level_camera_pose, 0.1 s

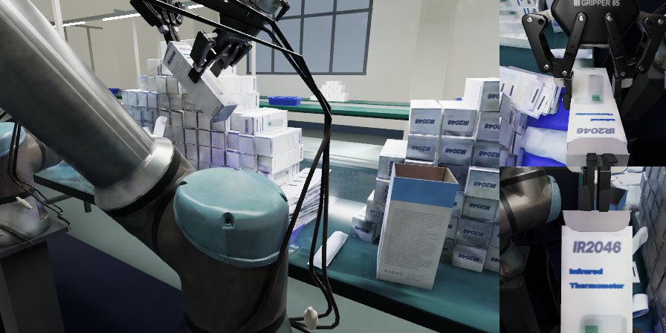R -92 8 664, -59 71 39, 55 0 83, 48. L -159 -62 708, 34 91 -22, -55 0 -83, 6. Camera 347, 0 29 96, 100 0 0
R477502416441571539555500583048 L460485427534591478445500417006

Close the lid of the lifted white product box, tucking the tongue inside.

R477502416441571539555500583047 L461485426534591478445500417006
